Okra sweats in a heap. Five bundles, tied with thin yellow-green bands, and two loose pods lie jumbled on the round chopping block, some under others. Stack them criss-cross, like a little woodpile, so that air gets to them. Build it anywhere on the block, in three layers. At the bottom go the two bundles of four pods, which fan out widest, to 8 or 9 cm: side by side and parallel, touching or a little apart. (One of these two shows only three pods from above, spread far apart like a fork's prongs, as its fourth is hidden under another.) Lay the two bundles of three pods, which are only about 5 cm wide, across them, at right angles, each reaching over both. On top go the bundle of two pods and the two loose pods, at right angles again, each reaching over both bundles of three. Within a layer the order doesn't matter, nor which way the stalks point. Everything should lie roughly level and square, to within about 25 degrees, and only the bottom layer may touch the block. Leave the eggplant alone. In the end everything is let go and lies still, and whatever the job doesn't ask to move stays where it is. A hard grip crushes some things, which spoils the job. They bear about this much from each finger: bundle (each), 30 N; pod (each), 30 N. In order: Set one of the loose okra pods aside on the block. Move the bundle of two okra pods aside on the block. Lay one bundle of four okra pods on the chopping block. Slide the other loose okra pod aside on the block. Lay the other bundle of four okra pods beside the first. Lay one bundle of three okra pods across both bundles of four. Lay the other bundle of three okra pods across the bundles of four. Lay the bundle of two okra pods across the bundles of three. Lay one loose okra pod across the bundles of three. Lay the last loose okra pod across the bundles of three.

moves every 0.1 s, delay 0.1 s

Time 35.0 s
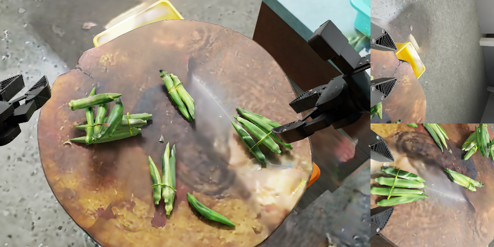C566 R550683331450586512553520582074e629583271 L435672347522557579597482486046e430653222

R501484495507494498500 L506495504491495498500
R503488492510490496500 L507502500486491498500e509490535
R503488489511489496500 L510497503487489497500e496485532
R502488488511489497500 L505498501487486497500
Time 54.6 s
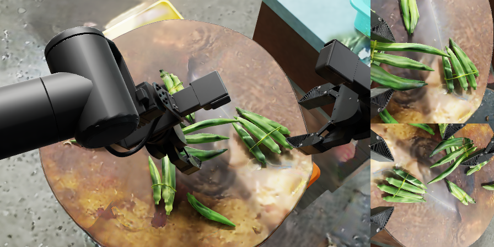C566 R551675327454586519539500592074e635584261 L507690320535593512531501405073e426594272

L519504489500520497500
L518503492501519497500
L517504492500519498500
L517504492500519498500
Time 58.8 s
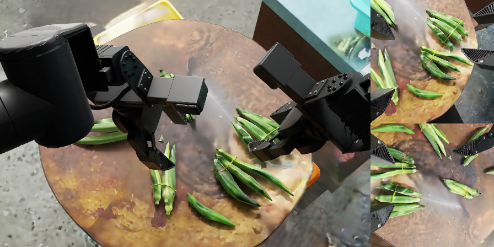C566 R535677321473593524567500574065e619578281 L494679319538592491479500402080e414597265

R478503492496510496500 L465496507501491503500
R477503491496510496500 L464496508501491503500
R477503492497510496500e475507518 L464496507500492503500
R477504491496510497500e475509516 L464496506500492503500
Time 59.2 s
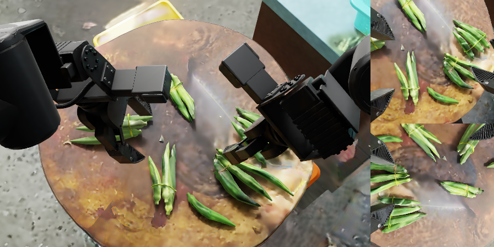C566 R527678319481595523577499564065e610578289 L481678322535594496490500401080e409595261

R477504490495510497500 L464497506501491503500
R478503491496510497500 L464498506500491503500e488501487
R477503492496510497500 L464497506500491503500e490501489
R477504491495510497500 L465497507500491503500
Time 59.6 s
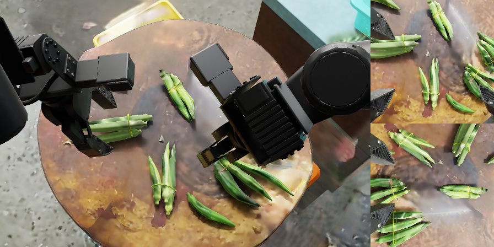C566 R519679316489598519586500551065e600580295 L466677325531595501503500400080e404593256

R477503491496511498500 L464497507500491503500
R477503491496511498500 L463497508500491503500
R477503490495510498500 L462497507500491503500
R472504489494513498500e472517507 L478498504500495502500
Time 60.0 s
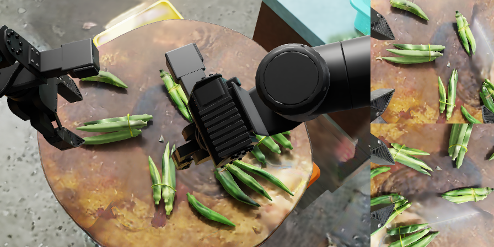C566 R508680313496599513594500533065e588584300 L451676329526596504516500401080e401592253

R469504488493515498500e469522506 L492499501
R466511485492515499500
R469515487493514499500
R479513489495509499500
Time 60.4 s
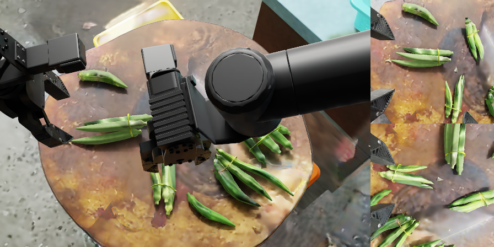C566 R497683309499600505599500514065e579591301 L450676329526597505517500401080e400592253

R489515494497505499500e490522498
R494518497498503500500e495524497
R495519495498502500500
R496514496498502500500
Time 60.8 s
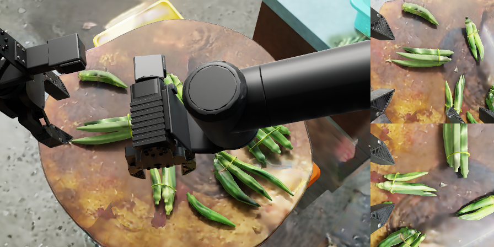C566 R494690308500600502600500508065e574597301 L450676329526597504517500401080e400592253

R496511498
R498510498
R498508497e499512497
R498508498500501500500e499513497
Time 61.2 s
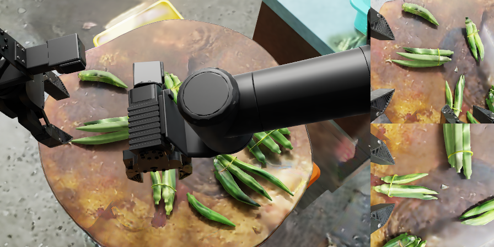C566 R493693308500600501600500508065e572600301 L450676329526597504517500401080e400592253

R497508497
R498507498499501500500
R498504499
R499502499
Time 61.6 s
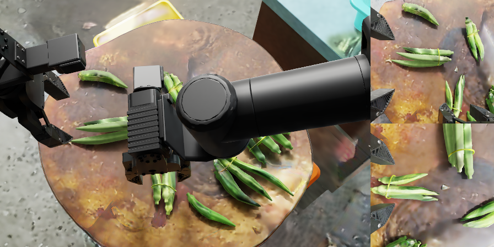C566 R492696307500600501600500506065e572603300 L450676329526597504517500401080e400592253

R499501498
R499501497
R499501497
hold
hold
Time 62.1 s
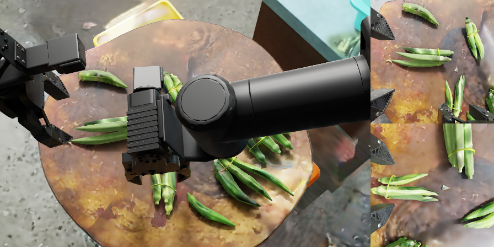C566 R492696307500600500600500506065e572603300 L450676329526597504517500401080e400592253

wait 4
R500503500
R500506500
R501508501
R501508502
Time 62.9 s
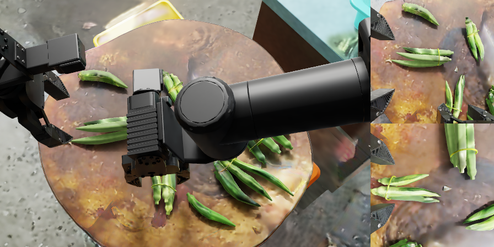C566 R492698306499600500600501506065e571604300 L450676329526597504517500401080e400592253

R500508501
R500508501
R501508501e501510497
R501508501e502510497
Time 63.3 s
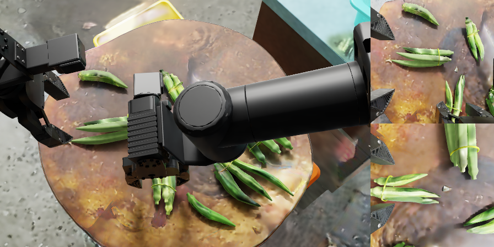C566 R492701307500600500600500507065e571606300 L450676329526597504517500401080e400592253

R500507500
R500507502
R500507501
R501508500500500500500
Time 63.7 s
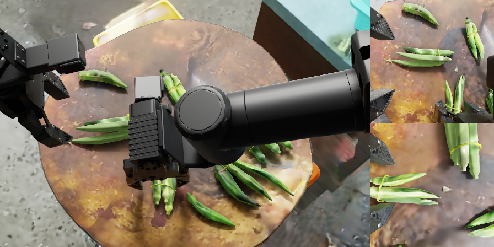C566 R492704306499600500600501506065e570608299 L450676329526597504517500401080e400592253

R501508501
R501505501
R501502501
hold
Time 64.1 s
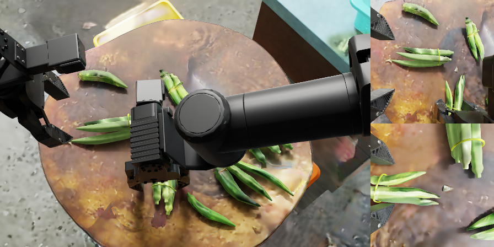C566 R492706306499600499600501506065e570609298 L450676329526597504517500401080e400592253

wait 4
R500500501500500501494
R500500500500500501494
R501500500500500500488
R500500500500500500488
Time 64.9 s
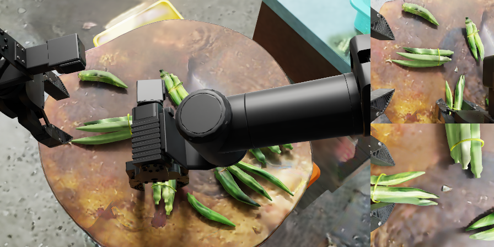C566 R492706306499600500600501506058e571609298 L450676329526597504517500401080e400592253

R500500500500500500488
R500500500500500500488
R500500500500500500488
R499500500500500500488
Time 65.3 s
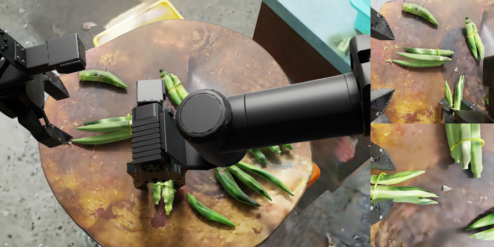C566 R492706307499600500600501506046e571609298 L450676329526597504517500401080e400592253

R499500500500500500488
R499500500500500500494
R500500500500500500494
R500490500500500500494
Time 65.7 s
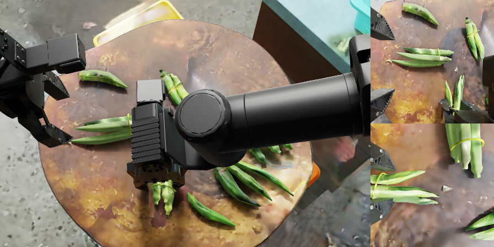C566 R492706307499600500600501506045e571609299 L450676329526597504517500401080e400592253

R500481500500500500504
R499469502
R499463503
R498475503
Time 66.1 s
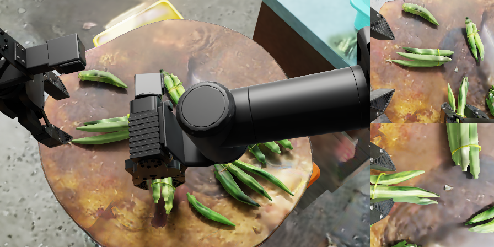C566 R492696306499600499600501506045e572606299 L450676329526597504517500401080e400592253

R499490503
R501499500
R501499501
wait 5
R508497503500504499500
R515494507500508499500
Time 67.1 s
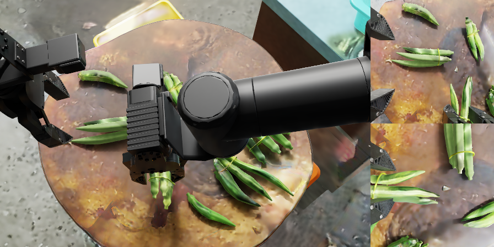C566 R494693307500600500600500502045e576604300 L450676329526597504517500401080e400592253

R523493512501512498500
R529493514501515497500
R519496509500509498500
R519496509500509498500
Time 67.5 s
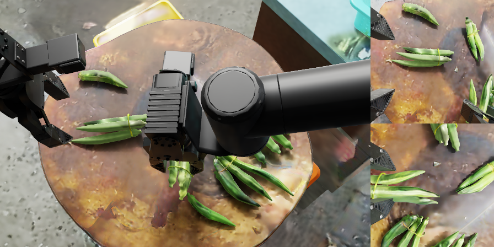C566 R504690311503600500599497486045e582603299 L450676329526597504517500401080e400592253

R527495512501513498500
R520497510501510499500
R519497509500510498500
R526495512500513497500
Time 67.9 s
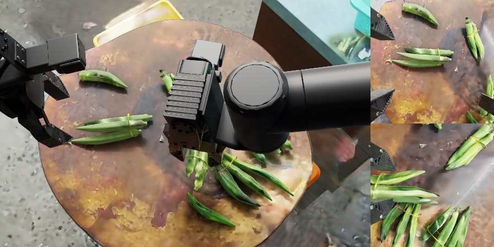C566 R512689315506600500596494472045e587602298 L450676329526597504517500401080e400592253

R520497510500509498500
R516497508500508499500
R518497508500510498500
R520498509500510498500
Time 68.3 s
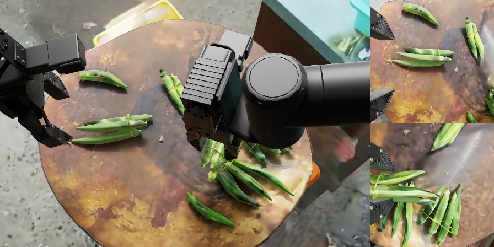C566 R522688319509600498590491456045e592601297 L450676329526597504517500401080e400592253

R512499506500505499500
R509503505500504499500
R508505504499504499500
R508507503499504499500
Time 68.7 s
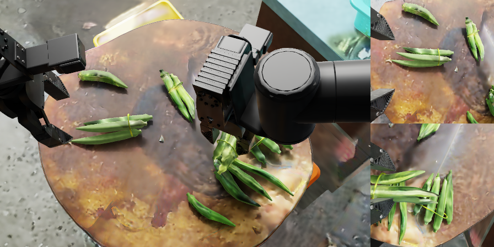C566 R525688320510599497587490452045e594601296 L450676329526597504517500401080e400592253

R507506503500504499500
R506506502500503499500
R507506502500503499500
R507506503
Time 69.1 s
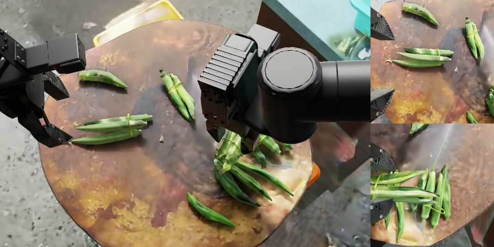C566 R527690321511599497584489448045e595601295 L450676329526597504517500401080e400592253

R506505503500502500500
R503504501
R501503500
hold
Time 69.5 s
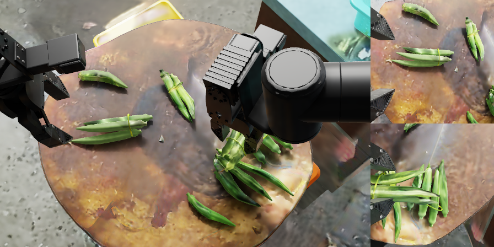C566 R529691322511599496584489446045e595602295 L450676329526597504517500401080e400592253

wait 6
R500506500
R500510500500500499500
R501511499
R500509499
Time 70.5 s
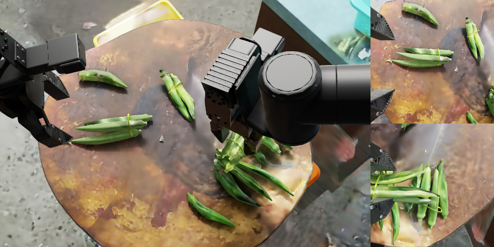C566 R529694322512599496583488446045e595603295 L450676329526597504517500401080e400592253

R501508499500500499500
R500507499
R500507500
R500507500
